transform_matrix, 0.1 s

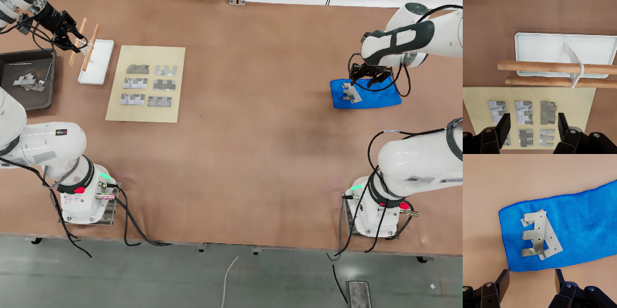R 422 -502 119, -2 3 -100, -10 -99 -2, 62. L 496 607 194, 3 -33 -94, 100 3 2, 64. Camera -285 1 1067, 37 0 -93, 4 -100 2
right matrix: 0.995 -0.101 -0.023 0.422 -0.101 -0.995 0.027 -0.502 -0.026 -0.025 -0.999 0.119; gripper: 0.062
left matrix: -0.023 0.999 0.032 0.496 0.945 0.032 -0.326 0.607 -0.327 0.023 -0.945 0.194; gripper: 0.064

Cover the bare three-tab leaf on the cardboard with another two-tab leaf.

right matrix: 0.996 -0.086 -0.006 0.414 -0.086 -0.996 0.001 -0.510 -0.006 0.000 -1.000 0.125; gripper: 0.063
left matrix: -0.024 1.000 0.005 0.472 0.966 0.024 -0.258 0.653 -0.258 -0.001 -0.966 0.200; gripper: 0.063
